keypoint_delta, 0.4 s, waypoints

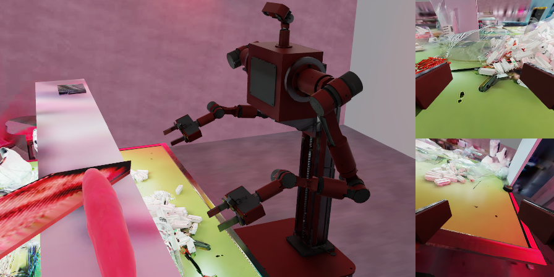R -193 782 2157, -88 35 -33, -43 -26 86, 92. L 29 780 1338, -87 36 -33, -34 2 94, 92. Camera 878, 0 34 94, 100 0 0

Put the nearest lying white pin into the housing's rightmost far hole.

R503496491483492542527521446 L493496512526508448476508570
